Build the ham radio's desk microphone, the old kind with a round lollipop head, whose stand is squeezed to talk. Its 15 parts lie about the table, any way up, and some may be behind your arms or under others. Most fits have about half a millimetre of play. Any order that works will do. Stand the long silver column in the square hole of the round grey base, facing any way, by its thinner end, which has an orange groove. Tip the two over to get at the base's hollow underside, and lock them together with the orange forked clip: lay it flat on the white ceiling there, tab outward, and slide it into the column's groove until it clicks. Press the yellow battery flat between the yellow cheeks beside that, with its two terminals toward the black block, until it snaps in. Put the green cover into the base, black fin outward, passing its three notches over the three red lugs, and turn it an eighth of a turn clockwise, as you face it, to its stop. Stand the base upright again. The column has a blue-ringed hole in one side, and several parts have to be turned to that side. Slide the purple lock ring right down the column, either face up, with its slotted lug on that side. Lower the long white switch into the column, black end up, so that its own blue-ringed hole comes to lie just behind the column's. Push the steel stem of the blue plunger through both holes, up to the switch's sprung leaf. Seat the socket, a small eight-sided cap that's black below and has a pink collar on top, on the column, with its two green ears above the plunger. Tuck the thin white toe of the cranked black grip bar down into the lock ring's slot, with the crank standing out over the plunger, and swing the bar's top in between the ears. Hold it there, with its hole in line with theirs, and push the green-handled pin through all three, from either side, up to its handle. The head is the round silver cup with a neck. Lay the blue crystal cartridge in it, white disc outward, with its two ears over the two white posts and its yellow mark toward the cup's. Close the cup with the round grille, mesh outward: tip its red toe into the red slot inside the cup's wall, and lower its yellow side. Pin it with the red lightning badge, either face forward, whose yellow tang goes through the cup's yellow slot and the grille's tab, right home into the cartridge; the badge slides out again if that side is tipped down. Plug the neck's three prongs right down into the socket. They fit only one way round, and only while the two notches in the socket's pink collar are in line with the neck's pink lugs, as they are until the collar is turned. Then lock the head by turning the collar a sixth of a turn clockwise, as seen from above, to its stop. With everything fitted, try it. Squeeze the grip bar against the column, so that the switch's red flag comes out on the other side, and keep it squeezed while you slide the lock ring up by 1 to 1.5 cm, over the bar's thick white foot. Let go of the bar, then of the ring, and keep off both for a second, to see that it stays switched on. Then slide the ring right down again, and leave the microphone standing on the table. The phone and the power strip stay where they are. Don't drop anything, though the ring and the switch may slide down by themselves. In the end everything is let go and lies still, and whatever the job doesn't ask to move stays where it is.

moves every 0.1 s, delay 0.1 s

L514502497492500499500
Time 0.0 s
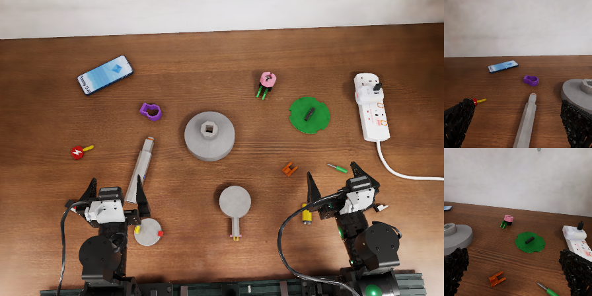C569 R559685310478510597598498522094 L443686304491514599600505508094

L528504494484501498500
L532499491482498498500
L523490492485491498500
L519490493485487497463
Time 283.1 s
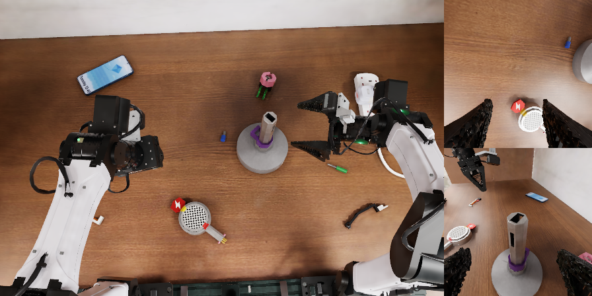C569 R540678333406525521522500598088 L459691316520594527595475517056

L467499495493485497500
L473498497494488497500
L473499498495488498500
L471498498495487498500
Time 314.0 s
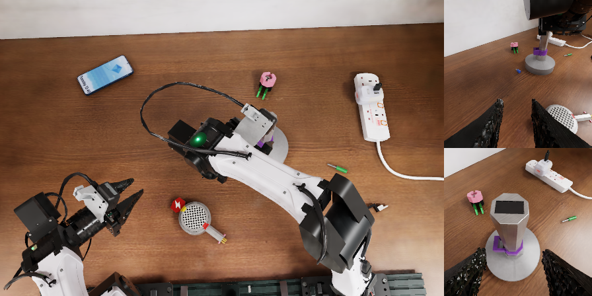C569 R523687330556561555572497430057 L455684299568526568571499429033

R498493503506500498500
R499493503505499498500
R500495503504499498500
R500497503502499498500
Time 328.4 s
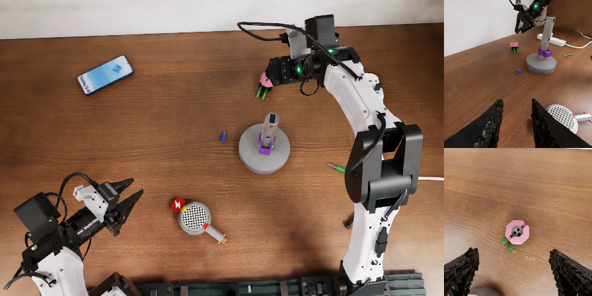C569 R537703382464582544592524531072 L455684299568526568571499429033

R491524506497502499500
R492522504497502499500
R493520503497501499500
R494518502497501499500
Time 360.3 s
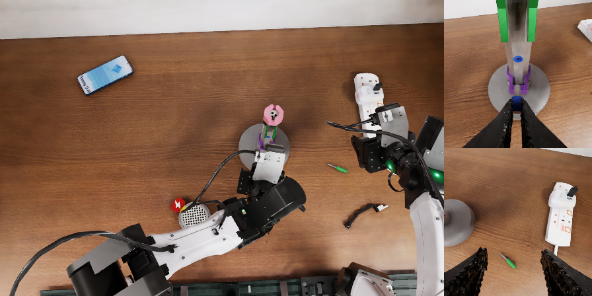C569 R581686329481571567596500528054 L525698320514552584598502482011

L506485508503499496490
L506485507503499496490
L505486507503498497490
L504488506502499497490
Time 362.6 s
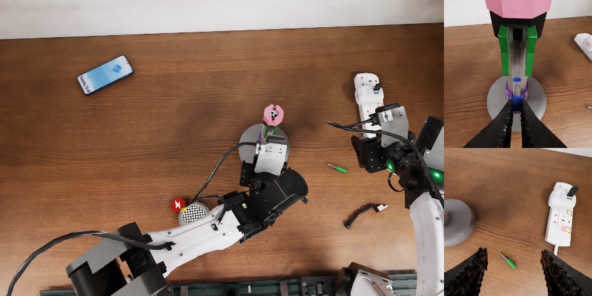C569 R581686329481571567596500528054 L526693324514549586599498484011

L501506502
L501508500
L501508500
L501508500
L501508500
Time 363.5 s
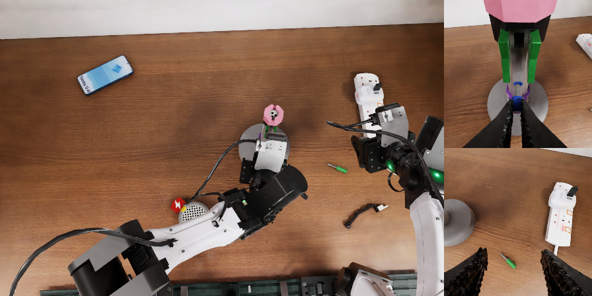C569 R581686329481571567596500528054 L526694325514549586599499484011

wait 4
L499502499
L499502499
L499502499
L499502499
L499502499
L499502499
L499502499
L499502499
L499502499
L499502499
L499502499
L499502499
L499502499
L499502499
L499502499
L499502500
hold
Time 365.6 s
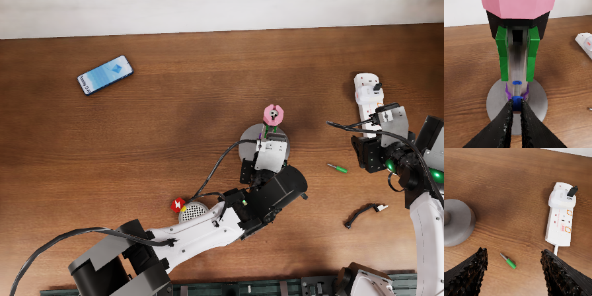C569 R581686329481571567596500528054 L526694325515549586599499484011

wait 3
L500499501
L500499502
L500499503
L500498503
L500498504
L499498504
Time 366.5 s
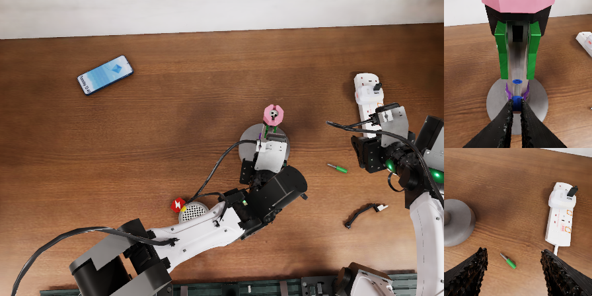C569 R581686329481571567596500528054 L526695325514550586599500484011

L500498504
L500499503
L501499502
L501500502
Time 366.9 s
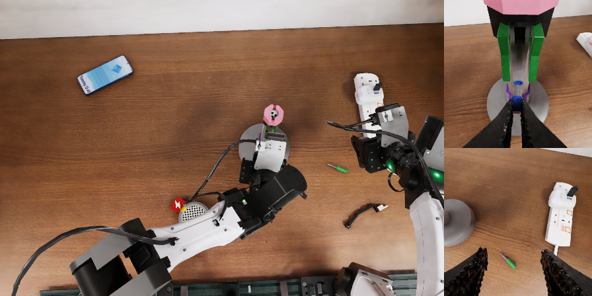C569 R581686329481571567596500528054 L526695325514549586599499484011

L502500502
L502499502499501500490
L502497503
L503495503500501500490
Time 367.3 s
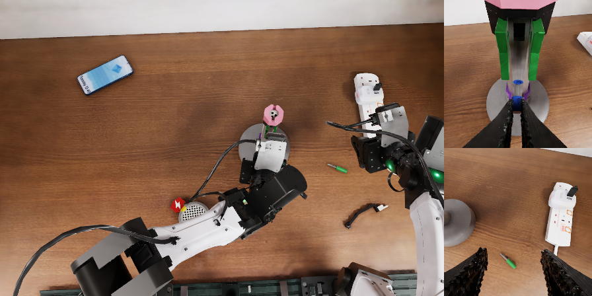C569 R581686329481571567596500528054 L526695325514550586599499484011

L502495504
L501495504
L502495504
L502495504
L503495505
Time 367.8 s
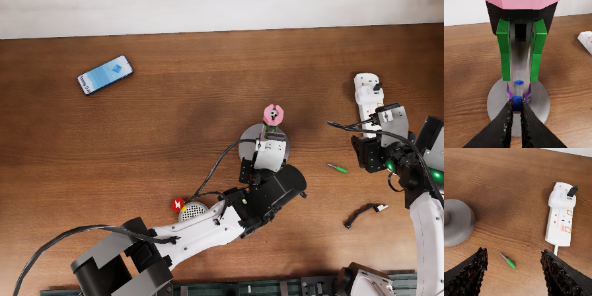C569 R581686329481571567596500528054 L526695326514550586599500484011

L503496506
L504495505
L504494505
L504493505
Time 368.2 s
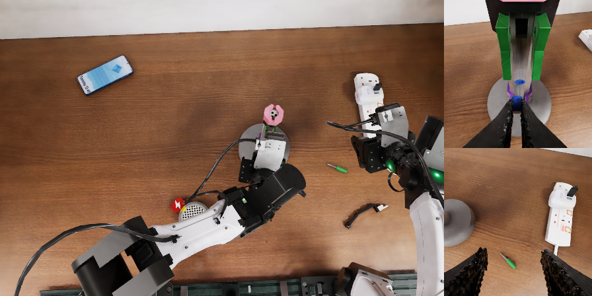C569 R581686329481571567596500528054 L526696326514550585599501484011

L504493505
L504493505
L504493504
L503493504
L503493503
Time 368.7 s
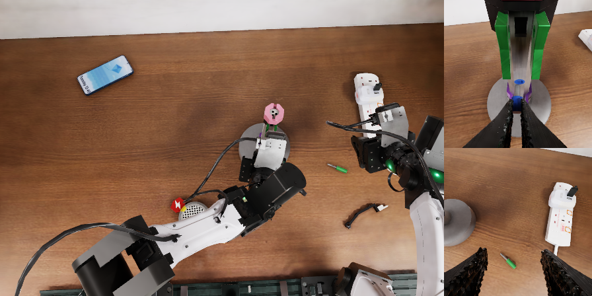C569 R581686329481571567596500528054 L526696326514551585599501483011

L502494502
L501495502
L499497501
L499498501
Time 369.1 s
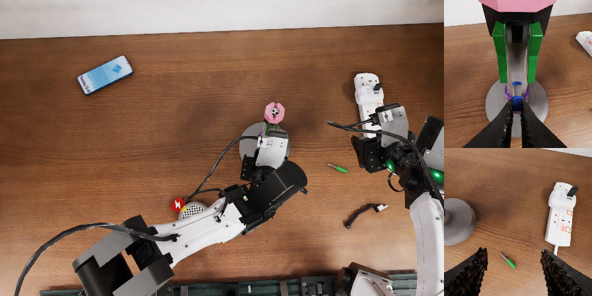C569 R581686329481571567596500528054 L527695327515550585598500483011

L499498501
L499498501
L499498501
L499498501
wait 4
L499499497
L498499494
L498499494
L498498491
L498498488500499501490
L497498488
L498497490
L501496490
L502497490
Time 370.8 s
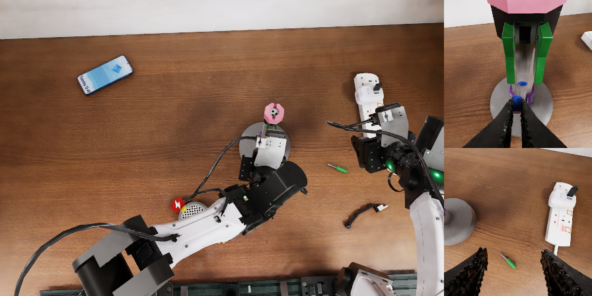C569 R581686329481571567596500528054 L525695327512550586599502485011

L502497490
L502497490
L502498491
L500501493
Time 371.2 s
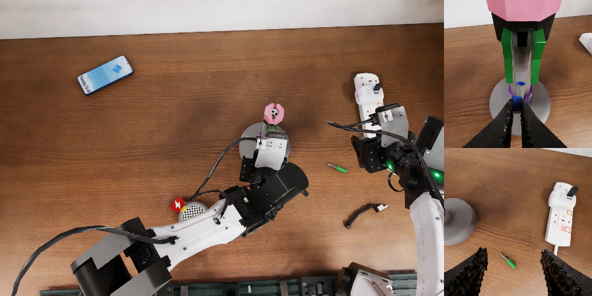C569 R581686329481571567596500528054 L526693326513549586599501485011

L499505496
L498507497
L497507497
L498506498
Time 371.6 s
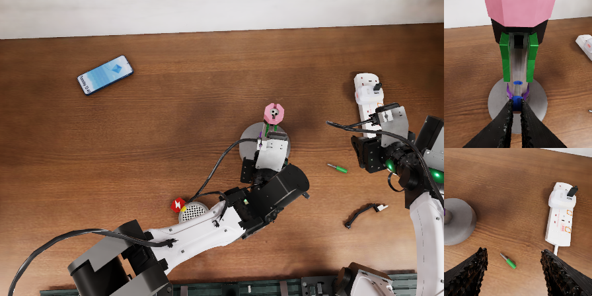C569 R581686329481571567596500528054 L526693325513549586599500485011

L499503499
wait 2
L501502500
L502503501499501499490
L503503503
L503503505
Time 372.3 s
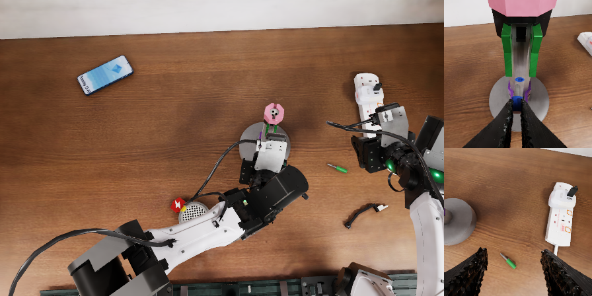C569 R581686329481571567596500528054 L526694325513550586599500485011

L503503505
L503503505
L503503505
L503502505
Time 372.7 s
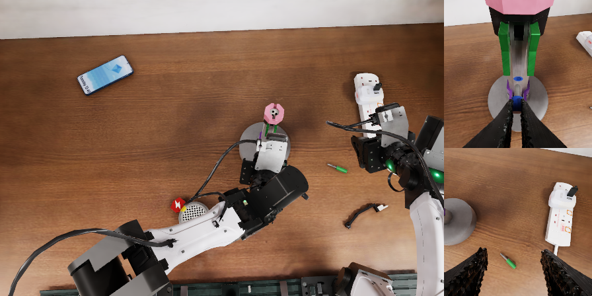C569 R581686329481571567596500528054 L526694325514550585599500484011

L503503504
L503502504
L502503504
L502503504
L501503503
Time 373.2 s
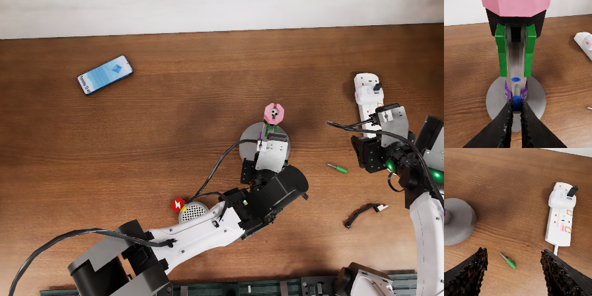C569 R581686329481571567596500528054 L527694325515550585599499483011

L501502503
L501499502
L501498502
L502497502
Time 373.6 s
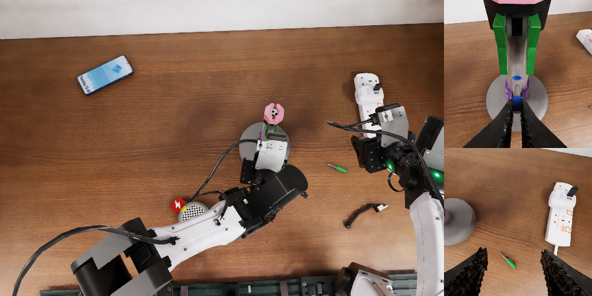C569 R581686329481571567596500528054 L527695325515551585599500483011

L502497501
hold
hold
hold
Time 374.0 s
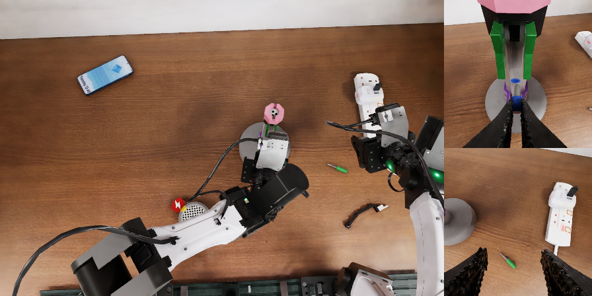C569 R581686329481571567596500528054 L527695326515551585599499483011

hold
L499499500
L498499501501499501490
L498499501
L498499501
L498499501
L498499501
L498499501
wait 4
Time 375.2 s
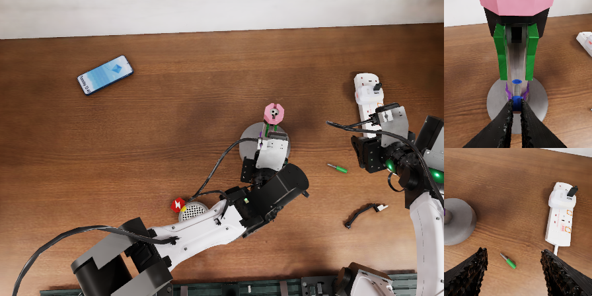C569 R581686329481571567596500528054 L527694326514550585599500484011

hold
L500500501
L501500502
L500499503
L500499503
L500500502
L500501501500500500490
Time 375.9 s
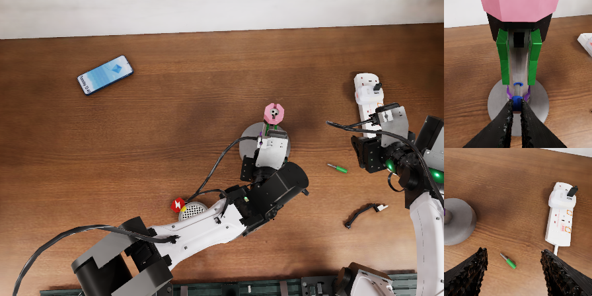C569 R581686329481571567596500528054 L527694327513550586599500485011

hold
L500502500
L501503500
L501503500499501500490
L502503500
L502501500
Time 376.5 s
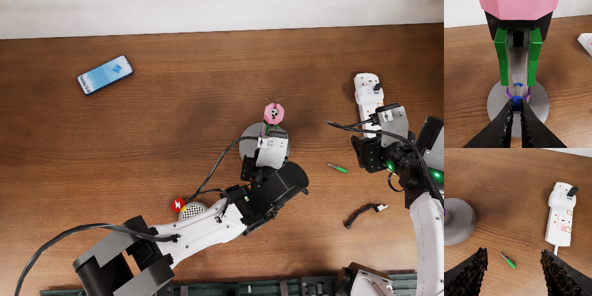C569 R581686329481571567596500528054 L527694327513550586599500485011

L503500500
L502499500500501499490
L501500501
L500499501
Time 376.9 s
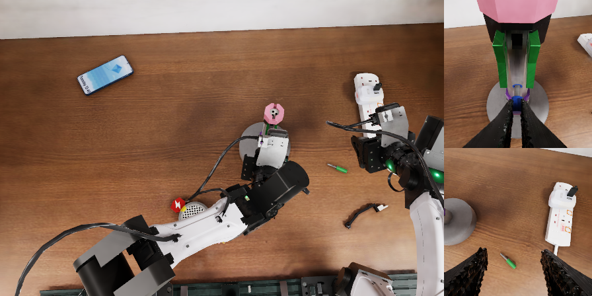C569 R581686329481571567596500528054 L527694327513549586599500485011

L500500501
hold
L501501501
L501501502
L501501502
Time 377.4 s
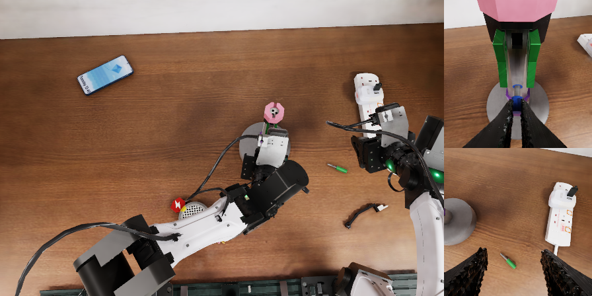C569 R581686329481571567596500528054 L527694328514549586599500484011

hold
hold
hold
L501500502
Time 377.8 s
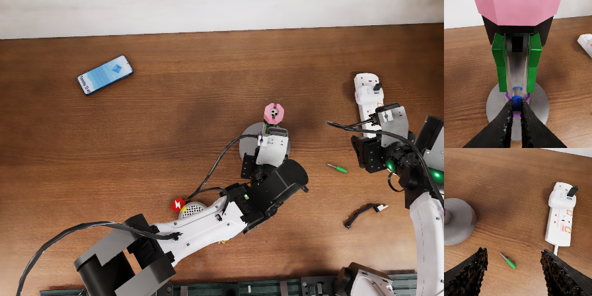C569 R581686329481571567596500528054 L527694328514549586599500484011

L501500503
L501500504
L501500505
L501500503
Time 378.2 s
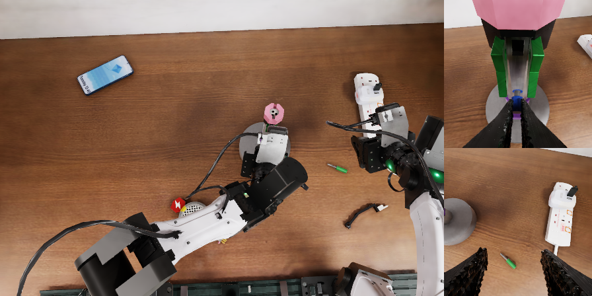C569 R581686329481571567596500528054 L527694329514549586599500484011

hold
hold
hold
L503500498500501500514
L504500496500502500512
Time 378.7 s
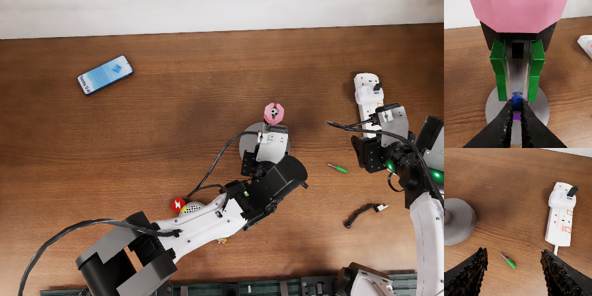C569 R581686329481571567596500528054 L527694330514549586599500484012

L500499490500501500509
L496498484
L492497483499501501500
L492490476500500501500
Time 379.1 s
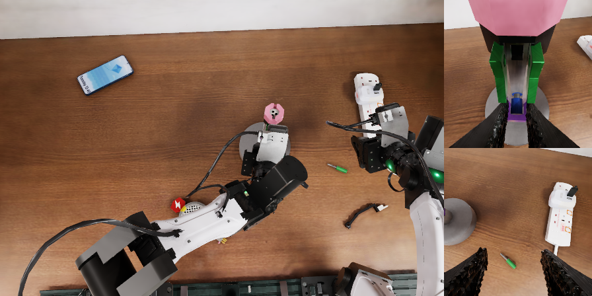C569 R581686329481571567596500528054 L527694329514550586599500484022

L493481471
L495481476
L494487484502498497500
L492495490501498498500
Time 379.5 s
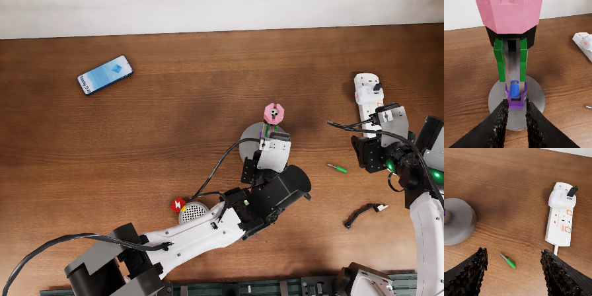C569 R581686329481571567596500528054 L527691324515550585598501482022

L493498491
L494499490
L494499490
L495498492
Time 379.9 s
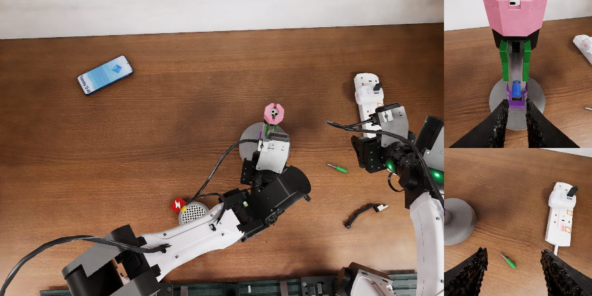C569 R581686329481571567596500528054 L527690323514549586599500483022

L496498496
L498499498
hold
hold
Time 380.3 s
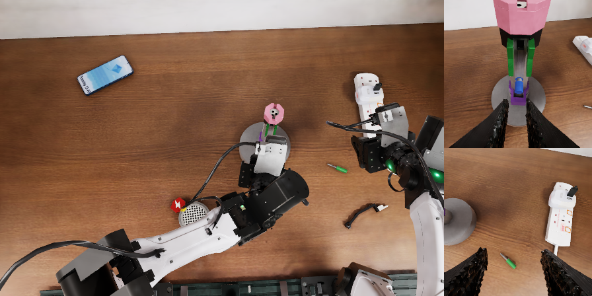C569 R581686329481571567596500528054 L525689322514549586599500484022

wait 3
R498508490497507502500
R496516480493514503500
R500519474491522504500
R504518475490526505500
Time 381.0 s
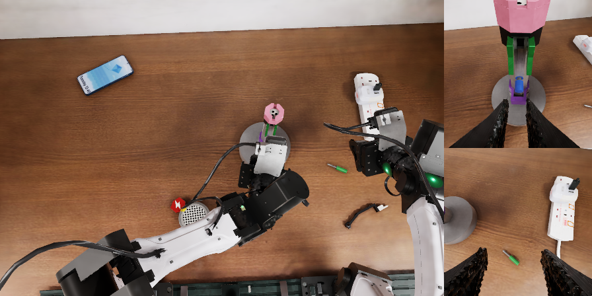C569 R580688326484573566597502522054 L525689322514549586599500484022

R509517477490529505484
R510518477490530505484
R510518476490530504492
R510518476490531504500
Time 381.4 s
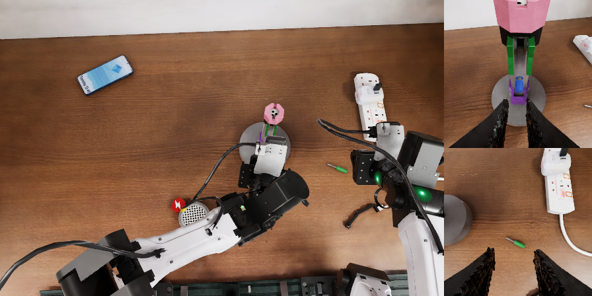C569 R580692319495579561600508498039 L525689322514549586599500484022

R511518476490531504500
R511517476490531503500
R511518475490531503500
R510518475490531503500
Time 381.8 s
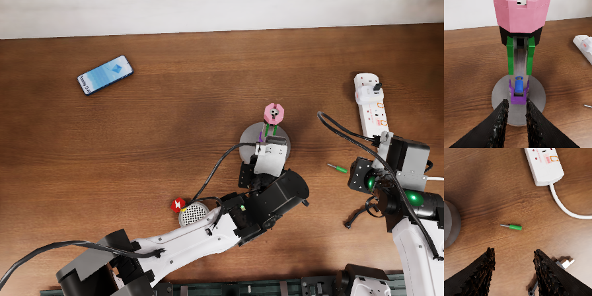C569 R581697312506586551595510472039 L525689322514549586599500484022

R510519474490531502500
R510520475490531502500
R510520475490531502500
R510519474490531502500
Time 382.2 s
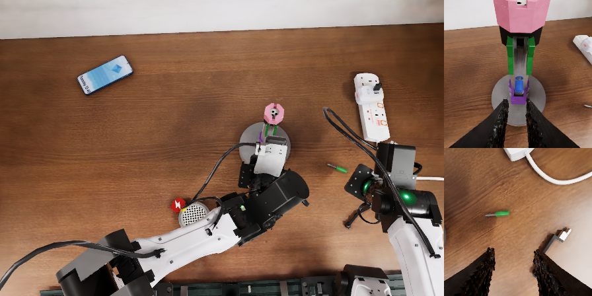C569 R582702305514592538584509446039 L525689322514549586599500484022

R509517474491530501500
R508517474491530501500
R508517475492529501500
R508516477493526500500
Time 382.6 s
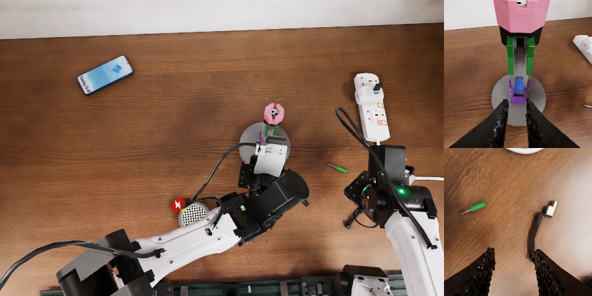C569 R583706298519595523566505425039 L525689322514549586599500484022

R507514480494522500500
R507514486495516499500
R507513490496511498500
R507514491497507497500
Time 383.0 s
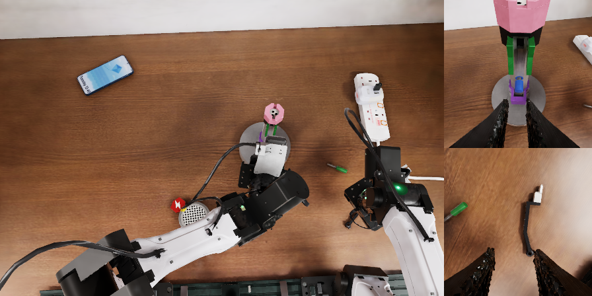C569 R583710294520597515551503414039 L525689322514549586599500484022

R508513493498505497500
R509512494499505497500
R509512495498504497500
R508510495498504497500
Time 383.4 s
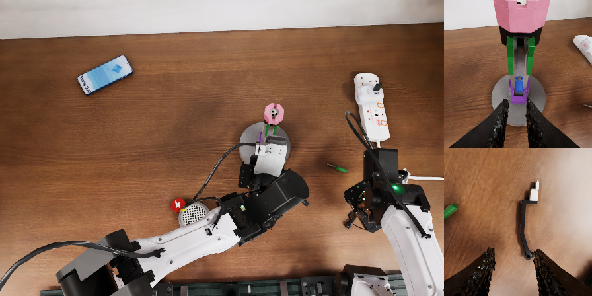C569 R584713293520597513548502413039 L525689322514549586599500484022

R506507494498503497500
R506505494499503497500
R506504495499503497500
R506504496499503497500
